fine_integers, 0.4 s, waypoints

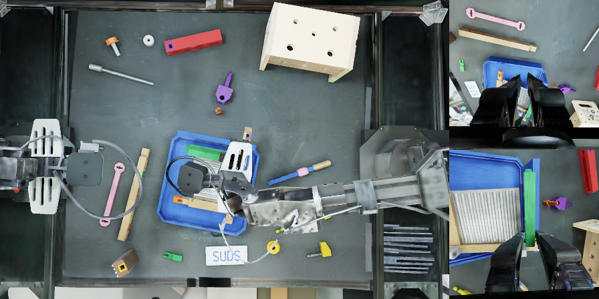R 12 -18 144, 39 22 -89, 92 -17 36, 14. L -5 252 249, 1 -25 -97, 100 0 1, 6. Camera -4 -1 859, 5 -2 -100, 1 -100 2
1151,-1780,14362,22336,19532,6841,1369,-466,25189,24893,20805,20818,-2552,634

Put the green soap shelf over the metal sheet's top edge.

1908,-2254,12235,22247,19380,6604,0,-472,25194,24878,20808,20818,-2548,544
